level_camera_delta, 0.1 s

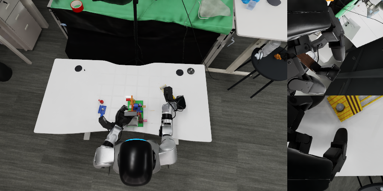R 206 1057 370, -22 91 36, 87 2 49, 55, tips 1 52 135, -1 117 130, -42 45 65. L -104 881 224, 59 -81 -5, -12 -2 -99, 47, tips 11 -56 128, 10 -112 134, -36 -43 61. Camera 1091, 0 93 36, 100 0 0

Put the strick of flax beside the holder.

R498496503501498499507t500501500i500499500m500500500 L500500500500500500506t500500500i500500500m500500500
